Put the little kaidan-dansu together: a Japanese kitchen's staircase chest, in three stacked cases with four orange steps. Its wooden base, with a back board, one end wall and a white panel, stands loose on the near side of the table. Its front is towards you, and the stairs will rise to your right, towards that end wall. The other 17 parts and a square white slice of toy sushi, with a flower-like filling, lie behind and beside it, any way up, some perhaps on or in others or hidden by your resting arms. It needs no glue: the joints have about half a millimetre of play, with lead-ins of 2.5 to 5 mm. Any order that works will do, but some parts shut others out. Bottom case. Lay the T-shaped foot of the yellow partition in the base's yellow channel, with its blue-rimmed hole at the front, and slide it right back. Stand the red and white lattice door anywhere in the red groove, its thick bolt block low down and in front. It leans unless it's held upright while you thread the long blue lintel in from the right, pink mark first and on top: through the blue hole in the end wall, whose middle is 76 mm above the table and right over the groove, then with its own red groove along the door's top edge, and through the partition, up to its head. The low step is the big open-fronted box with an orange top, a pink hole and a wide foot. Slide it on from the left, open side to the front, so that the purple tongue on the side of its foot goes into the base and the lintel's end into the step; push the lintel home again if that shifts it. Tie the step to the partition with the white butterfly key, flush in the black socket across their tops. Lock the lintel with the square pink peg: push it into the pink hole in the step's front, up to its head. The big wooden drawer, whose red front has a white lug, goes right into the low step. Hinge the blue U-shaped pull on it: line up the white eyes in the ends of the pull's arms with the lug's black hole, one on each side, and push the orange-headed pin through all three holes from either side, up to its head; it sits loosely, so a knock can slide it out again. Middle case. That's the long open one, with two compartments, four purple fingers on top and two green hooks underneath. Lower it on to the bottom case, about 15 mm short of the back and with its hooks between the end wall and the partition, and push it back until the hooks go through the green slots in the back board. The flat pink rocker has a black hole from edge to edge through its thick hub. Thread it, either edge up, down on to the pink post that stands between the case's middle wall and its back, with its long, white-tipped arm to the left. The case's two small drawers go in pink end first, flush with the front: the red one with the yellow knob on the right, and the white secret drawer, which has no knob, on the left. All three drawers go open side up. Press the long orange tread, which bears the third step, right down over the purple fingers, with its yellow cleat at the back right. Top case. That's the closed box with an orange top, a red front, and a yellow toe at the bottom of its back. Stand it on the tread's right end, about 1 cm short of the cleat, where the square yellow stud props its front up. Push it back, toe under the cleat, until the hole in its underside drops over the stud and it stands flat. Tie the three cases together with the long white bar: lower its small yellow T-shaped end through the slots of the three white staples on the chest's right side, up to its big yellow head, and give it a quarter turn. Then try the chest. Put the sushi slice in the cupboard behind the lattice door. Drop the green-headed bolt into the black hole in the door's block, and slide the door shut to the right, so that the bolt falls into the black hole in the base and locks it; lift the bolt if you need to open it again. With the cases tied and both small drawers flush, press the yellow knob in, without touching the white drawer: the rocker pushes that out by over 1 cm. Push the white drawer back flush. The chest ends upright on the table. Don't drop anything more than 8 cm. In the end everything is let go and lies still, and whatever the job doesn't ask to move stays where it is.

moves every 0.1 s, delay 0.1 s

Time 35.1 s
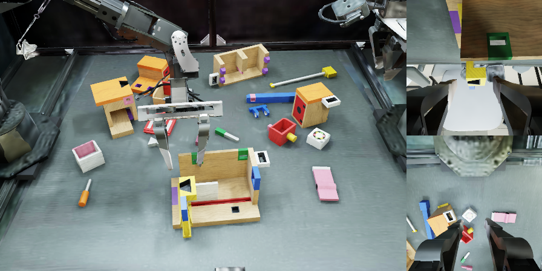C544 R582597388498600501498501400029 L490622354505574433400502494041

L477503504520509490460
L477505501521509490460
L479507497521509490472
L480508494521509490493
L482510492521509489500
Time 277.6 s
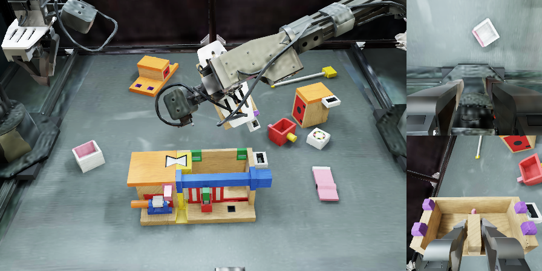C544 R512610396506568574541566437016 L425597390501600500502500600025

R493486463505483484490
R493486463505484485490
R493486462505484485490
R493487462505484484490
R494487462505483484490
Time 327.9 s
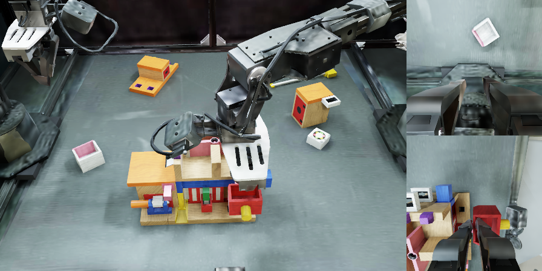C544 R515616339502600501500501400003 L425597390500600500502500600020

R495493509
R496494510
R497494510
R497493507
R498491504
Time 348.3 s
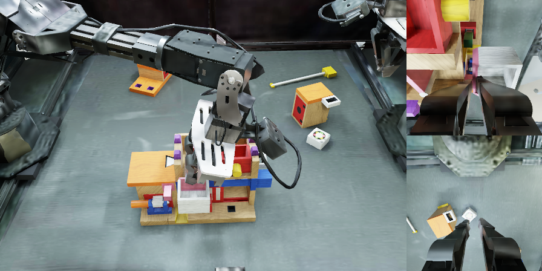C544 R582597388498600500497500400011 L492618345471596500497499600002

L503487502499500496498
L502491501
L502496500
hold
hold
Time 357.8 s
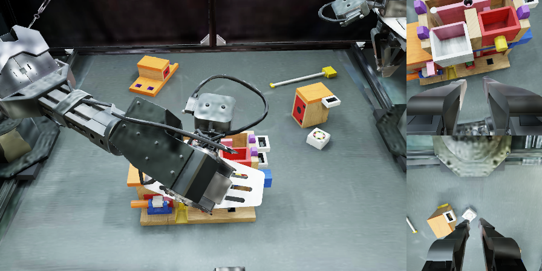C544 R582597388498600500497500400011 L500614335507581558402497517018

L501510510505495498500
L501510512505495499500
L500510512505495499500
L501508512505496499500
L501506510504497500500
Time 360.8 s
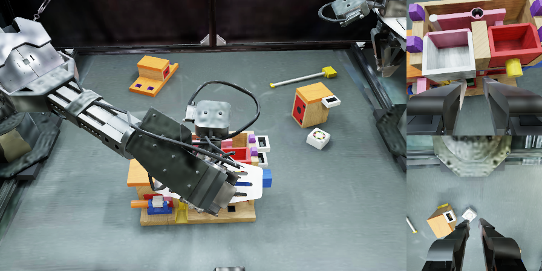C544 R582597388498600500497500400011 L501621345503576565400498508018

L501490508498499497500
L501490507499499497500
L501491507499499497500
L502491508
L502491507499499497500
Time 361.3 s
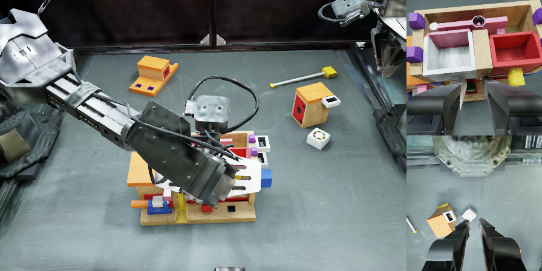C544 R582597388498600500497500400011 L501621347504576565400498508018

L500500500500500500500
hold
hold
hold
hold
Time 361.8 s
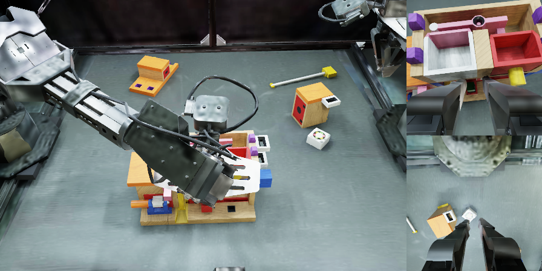C544 R582597388498600500497500400011 L501621347504576565400498509018

L502499500
L502500499
L502494490
L501489481
L492470473494497497500
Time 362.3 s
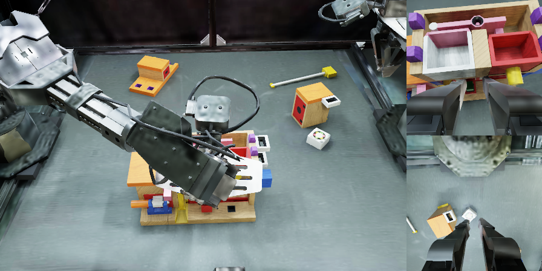C544 R582597388498600500497500400011 L501620347503576565400498507018

L484454468489493493500
L477457485488491492540
L475463506488492492540
L474471521489492493529
L483482519492494495510
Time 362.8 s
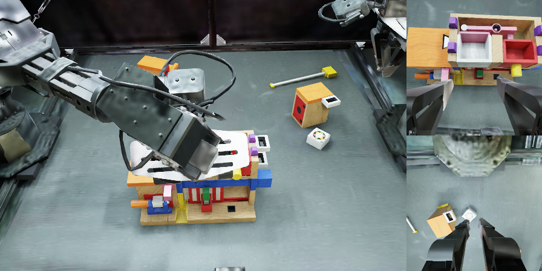C544 R582597388498600500497500400011 L494607342503583556400506496054

L485489523493494496500
L483494528492494496500
L481492534490492494500
L486493527492493495500
L487497527493493496500
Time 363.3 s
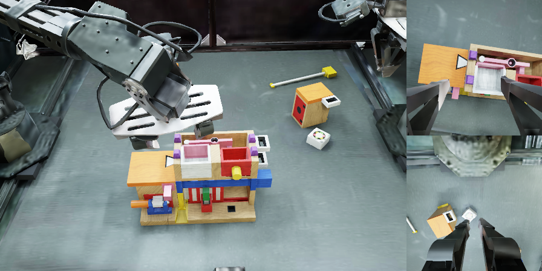C544 R582597388498600500497500400011 L487603355504588547402512485060

L485500530492493496500
L483500535491492494500
L488500528493494495500
L488503527493493496500
L486506529492493496500
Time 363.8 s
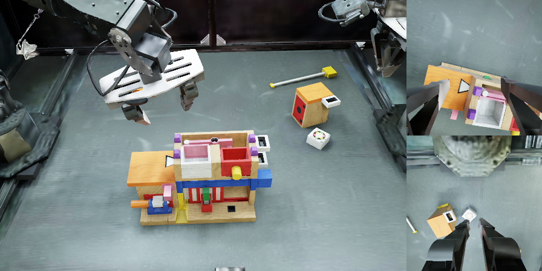C544 R582597388498600500497500400011 L482602368505592538405517473060

L485506536490492495500
L489504528492493496500
L489506527493493496500
L487508528492494496500
L487509535491493495500
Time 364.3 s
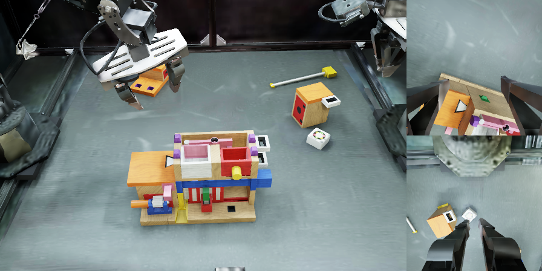C544 R582597388498600500497500400011 L477603381508595529410520461060

L490508528493494497500
L490509527493494497500
L489511527492494496500
L488511535491492495500
L491510527493494497500
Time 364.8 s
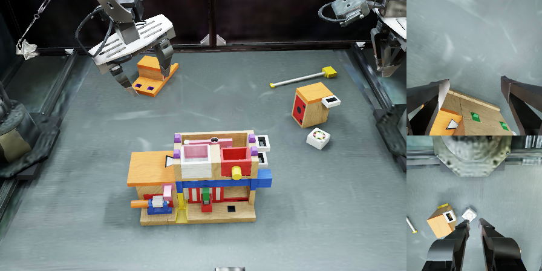C544 R582597388498600500497500400011 L472605396513597519416521450060

L491511526493494497500
L491513527492494497500
L490513535490492495500
L492511527492493497500
L492511527492493496500
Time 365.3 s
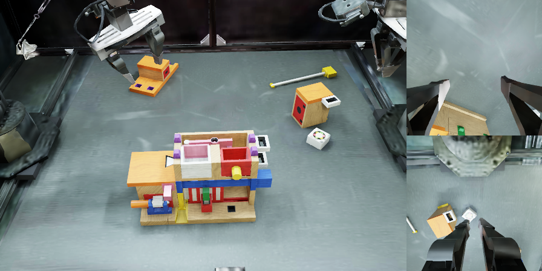C544 R582597388498600500497500400011 L468608409517598511422520440060

L492513527492494496500
L491515534491492495500
L493512526492493496500
L493514526492493496500
L493516528491493496500
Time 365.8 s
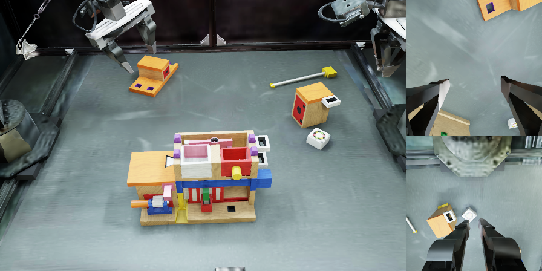C544 R582597388498600500497500400011 L464611424524597503431519430060

L492518535490491496500
L494515527492492497500
L495516525491493496500
L497516528491493495500
L494517536490491495500
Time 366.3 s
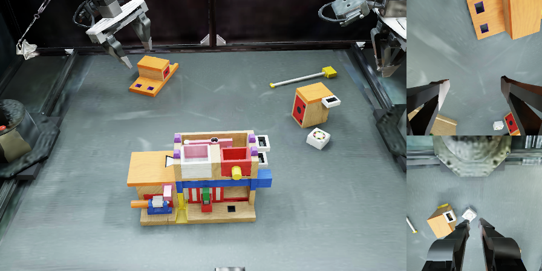C544 R582597388498600500497500400011 L460616436529595494439514422060

L497512530493492496500
L498512529493492495500
L499514531492492494500
L497516537490491494500
L498513530493492495500
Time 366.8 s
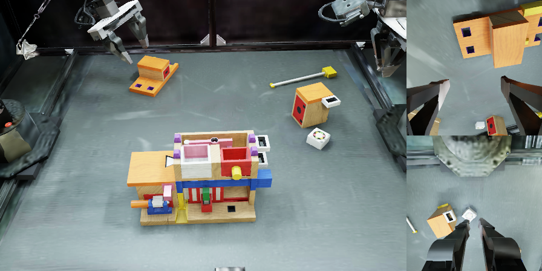C544 R582597388498600500497500400011 L457621450536592488449509414060

L500513525493493495500
L502514522494494495500
L502514522494494496500
L501512520495494496500
L502510516495495496500
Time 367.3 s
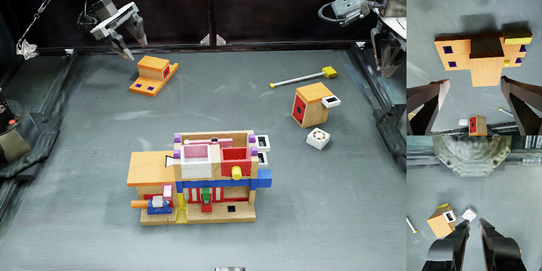C544 R582597388498600500497500400011 L455626461542589483457503410060

L503507511496497497500
L505508507498498498500
L507508503
L507509501
L508509500
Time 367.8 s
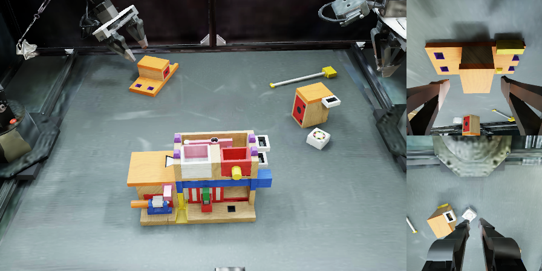C544 R582597388498600500497500400011 L455629464545587481460501408060

L508510500499498499500
L508509499
L507507498
L507505497
L507503496
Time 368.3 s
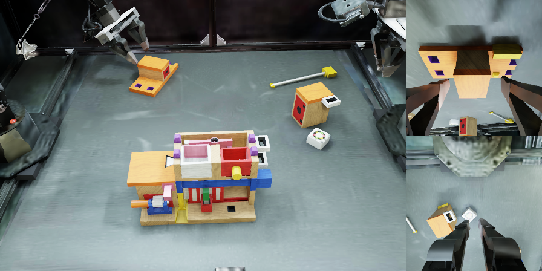C544 R582597388498600500497500400011 L456632466545587482462501408060

L506503496
L506503496
L506503496
L504503497
L502502497
L501501498
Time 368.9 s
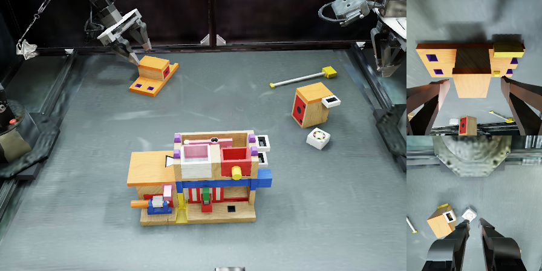C544 R582597388498600500497500400011 L457632465546587482462501408060

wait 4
L499502498499500500500
L498503495498501500500
L497503494
L500504496
L502505497
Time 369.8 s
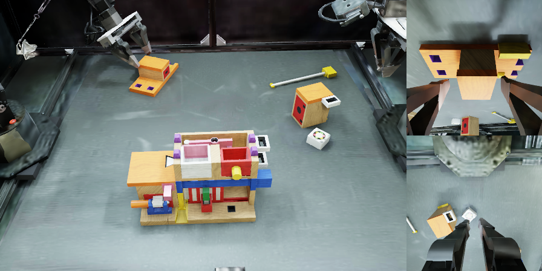C544 R582597388498600500497500400011 L457634463546587480461500408060

L504506498
L504507497
L504507497
L503506499
L503506499
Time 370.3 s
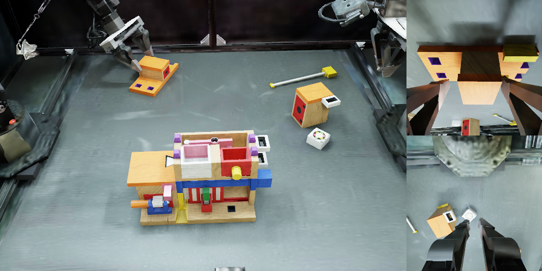C544 R582597388498600500497500400011 L459636462546587480461499408060

L504506499
L503506498
L503506498
L503507498
L503506498
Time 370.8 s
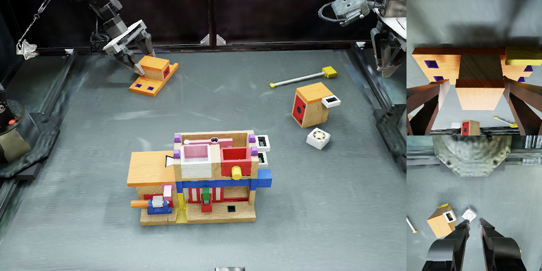C544 R582597388498600500497500400011 L460639461546586480461499408060

L504504501
L504503504
L505502506501499500500
L505499506
L503498506
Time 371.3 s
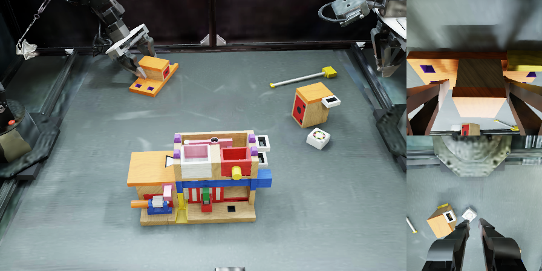C544 R582597388498600500497500400011 L461641461546587479461498408060

L502497505
L502497505
L502497505
L502497505
L501498503
L500499502
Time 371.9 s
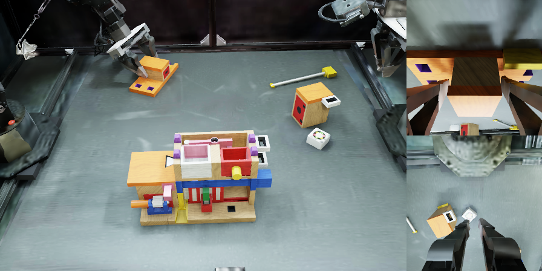C544 R582597388498600500497500400011 L462641462546587480461500408060

hold
hold
L500499501500500500460
L500499501501500500460
L499500500500500500460
L500500500500500500460
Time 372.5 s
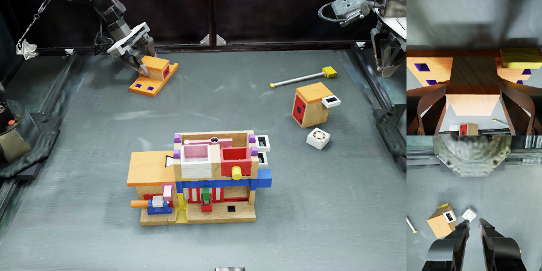C544 R582597388498600500497500400011 L462641462546587481461500408045

L499500500500500500460
L499500500500500500460
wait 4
L502495503502500499490
L503490506503500498490
L504478504
L504467502502501499490
L506465487501506499490
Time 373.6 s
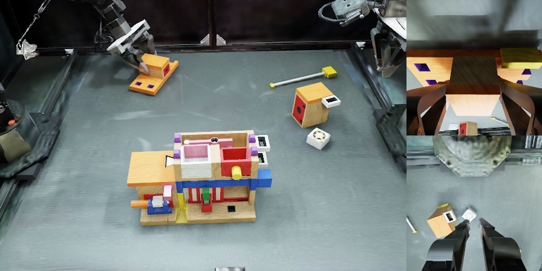C544 R582597388498600500497500400011 L462640463546587482461501408045

L509470474500510500490
L512473464499512500490
L509483472499509500490
L510486471499509500490
L511488467499510501490
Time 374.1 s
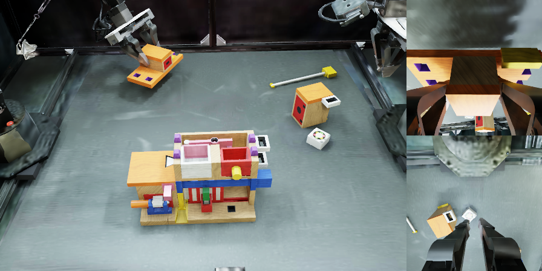C544 R582597388498600500497500400011 L466628454544587476451501413045

L515485460499512500490
L511489468499509500490
L510488469500509500490
L510486467500509500490
L513483461500511500490
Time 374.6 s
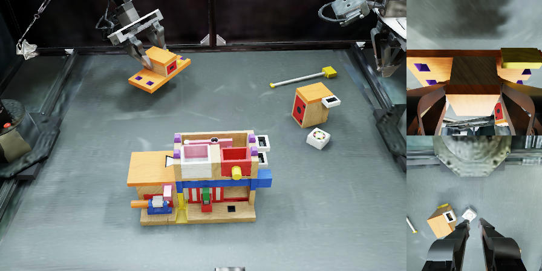C544 R582597388498600500497500400011 L470623442540587470439501421045

L510488467499509500490
L510488468499510501490
L511486466499510501490
L515483462500512500490
L513485470501509499490
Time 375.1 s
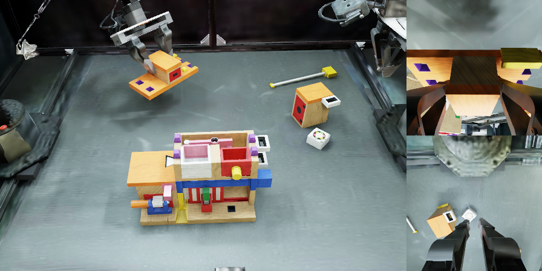C544 R582597388498600500497500400011 L475618428534587464428499430045

L513485471501509499490
L514483469500510499490
L516482463500512499490
L513485470500509499490
L512485470500509499490
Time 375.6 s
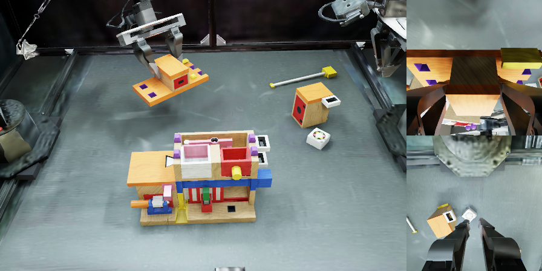C544 R582597388498600500497500400011 L480613415529587459419499442045

L513484468500510499490
L515482462500512499490
L512486469500509499490
L512487470500509499490
L514487469500509500490
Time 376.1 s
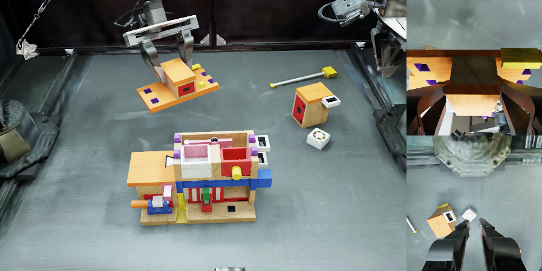C544 R582597388498600500497500400011 L485607402523587456411501454045

L515485462500512500490
L512489469500510500490
L512491469500509500490
L514490469500509500490
L515487462500512500490
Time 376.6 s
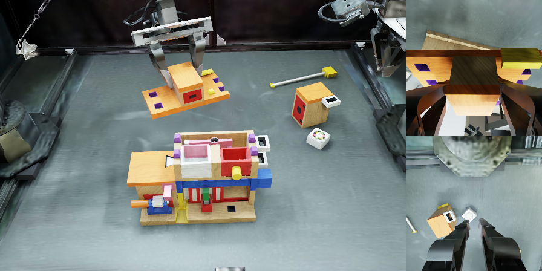C544 R582597388498600500497500400011 L491602390518587453406501466045

L511490469500510500490
L511491469500509501490
L513491468500509501490
L515488462500511500490
L511491468499510500490
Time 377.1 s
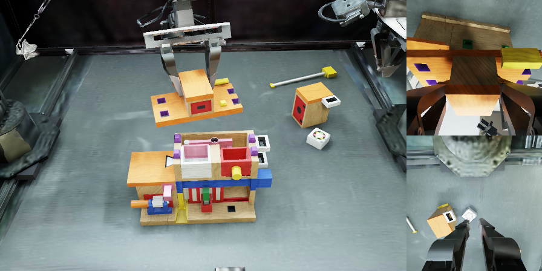C544 R582597388498600500497500400011 L495599378511587452402501479045

L510495470499509500490
L510497474499508500490
L510497474500507500490
L508497475500507500490
L507497479500506500490
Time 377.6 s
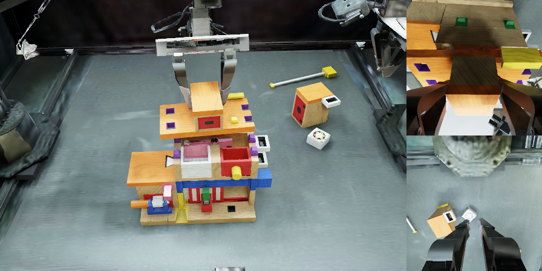C544 R582597388498600500497500400011 L501597365504587450400500493045

L505497486500504499490
L503501492
L502504494
L502507495
L501509495
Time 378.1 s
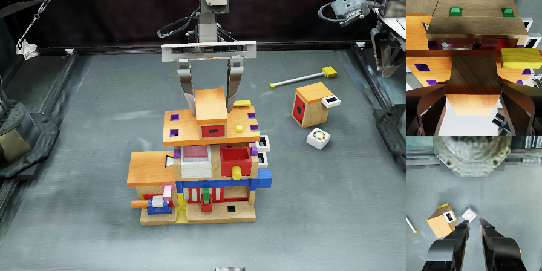C544 R582597388498600500497500400011 L502597362503587450400501497045

L499510495
L499508495499502501490
L498506495
L498504495
L498501496
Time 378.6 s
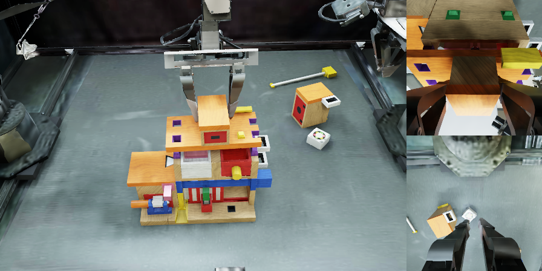C544 R582597388498600500497500400011 L503600361502587450400501497045

L498501496
L498501496
L498501496
L499501498
hold
hold
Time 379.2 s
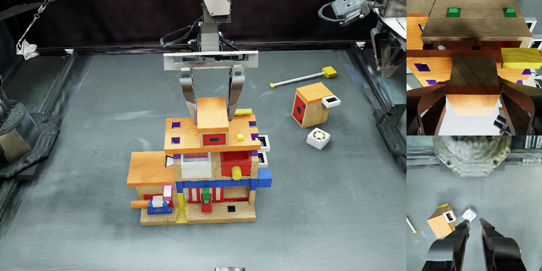C544 R582597388498600500497500400011 L503600360501586450400501498045

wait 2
L501500503
L502499505500499499490
L502502505
L502502505
L500504503500499500490
L500504500500500500490
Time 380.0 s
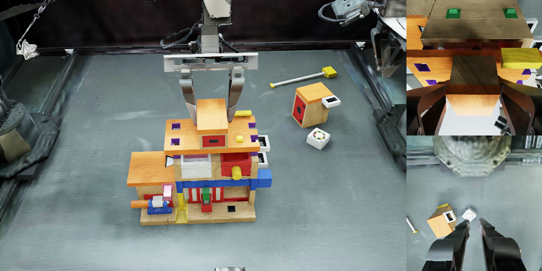C544 R582597388498600500497500400011 L502601360501586450400501499045

L500503499
L501502500
L500502500
hold
hold
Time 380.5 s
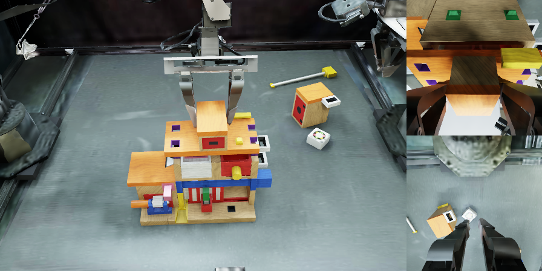C544 R582597388498600500497500400011 L502602360501586450400500499045

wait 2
L501501500
L501503500
L500506500
L500507500
L501508501
L500508500
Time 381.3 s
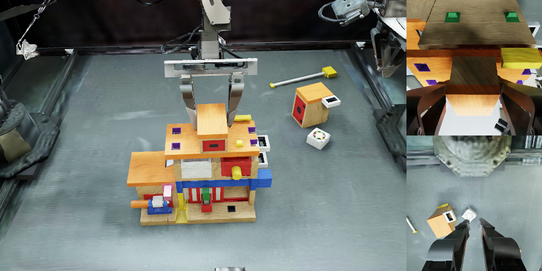C544 R582597388498600500497500400011 L503604360501586450400501499045

L500508500
L500507500
L500508501
L500508501
L500506501
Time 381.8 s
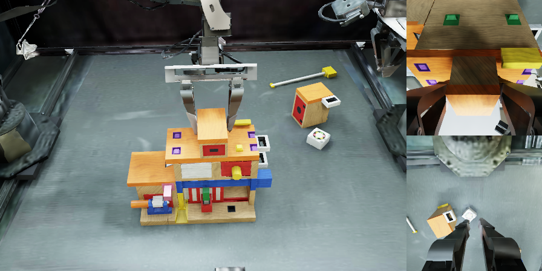C544 R582597388498600500497500400011 L503606360501586449400501499045

L500506502
L500500500
hold
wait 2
L500500500500500500515
L500500500500500500515
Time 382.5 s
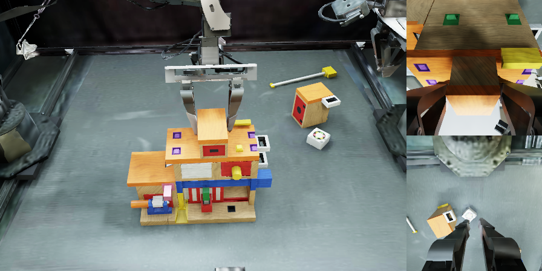C544 R582597388498600500497500400011 L503606360502586449400501499045

L500501500500500500513
hold
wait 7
R497499500 L502495501500500499500
R495497500 L503491501500499498500
R485503510500496501500 L503482508
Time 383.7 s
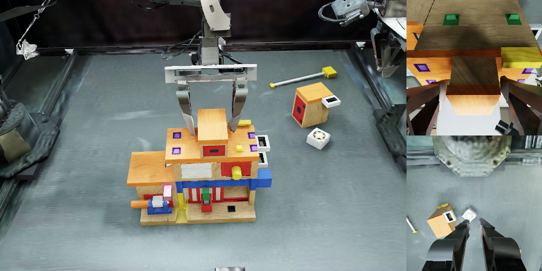C544 R582597388499600500497500400011 L503606360502586449400501499058

R476509520500492501500 L502473515
R479508519501495501500 L502475515
R478509521501495501540 L500474516501502496500
R475510523501492501540 L496473514503506495500
R472513529501492501538 L494471513503508495500
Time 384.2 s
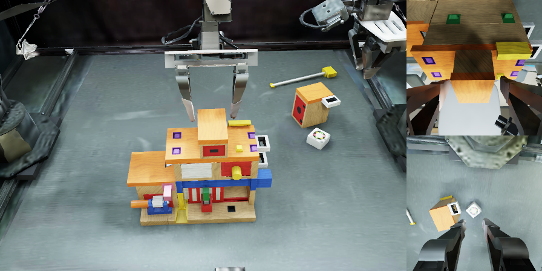C544 R575601395499600500508501400032 L502600363501586449400501501058

R471514530500491501519 L488476513504511495500
R472515530500490500508 L482481513504513496500
R473514528500491500500 L480484512504513496500
R474518525501491501500 L476484513504514496500
R475521524501491502500 L472484515505515495500
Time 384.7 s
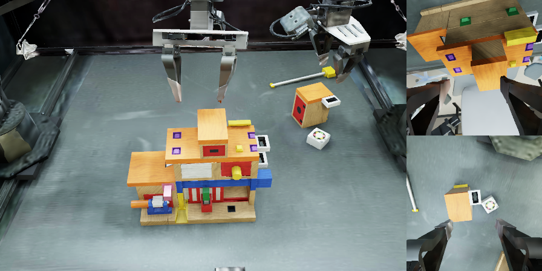C544 R564609407501600500523500403060 L496593366496589454402506520058

R479518520501492502500 L474486513505513496500
R486517513501496502500 L470488514505514495500
R492518507 L465489516505517494500
R497512503 L474492512504512496500
R501506502 L472494513505513496500
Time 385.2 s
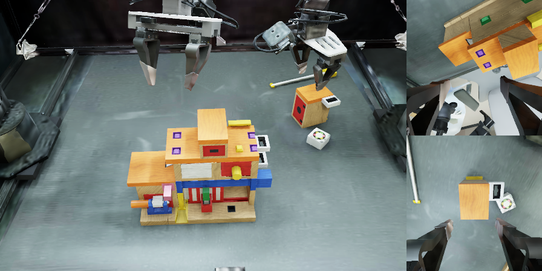C544 R557618412499600501532501405060 L484588371492592461410510543058

R502501501 L467496515506516495500
R502500501 L474496512504512496500
R502500501 L472498512504513496500
R502500501 L467500513505516496500
R502500501 L475500511505512497500
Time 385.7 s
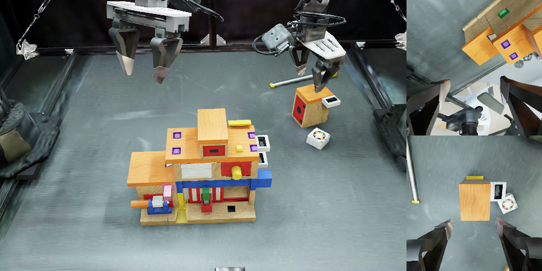C544 R557619412499600501532501405060 L472587375490594468423513562058

L473502511505513497500
L467504512506517496500
L475503508504513496500
L473505508505514496500
L468507510505517496500
